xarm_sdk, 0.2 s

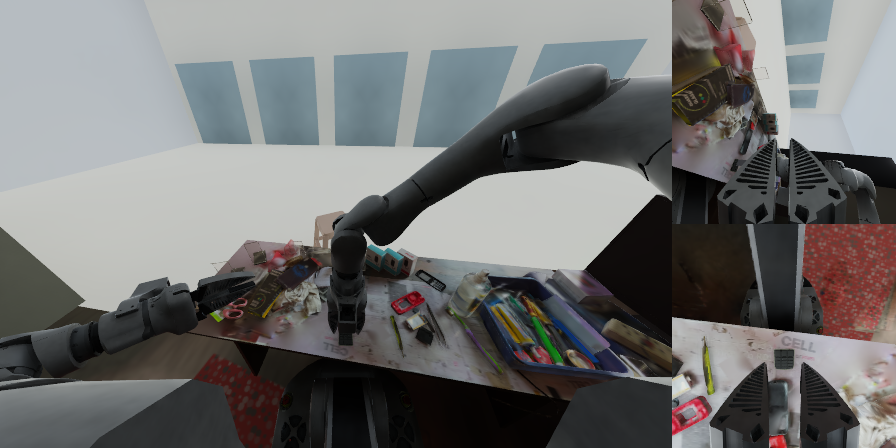R 191 5 41, 0 0 -100, 4 100 0, 59. L 209 251 230, 63 -76 -17, 11 -13 99, 22. Base. Camera -118 24 608, 84 1 -54, 0 -100 -2
right.set_servo_cartesian([191.4, 4.7, 41.3, 179.9, 0.2, 177.8])
right.set_gripper_position(419)
left.set_servo_cartesian([209.0, 251.1, 229.8, 99.9, 0.3, 39.9])
left.set_gripper_position(154)
base.move(0.0, 0.0, 0.0)

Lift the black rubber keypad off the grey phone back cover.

right.set_servo_cartesian([191.0, 5.3, 31.9, 179.8, 0.0, 177.9])
right.set_gripper_position(421)
left.set_servo_cartesian([209.0, 251.1, 229.9, 100.0, 0.3, 39.8])
left.set_gripper_position(153)
base.move(-0.3, -0.2, 0.0)
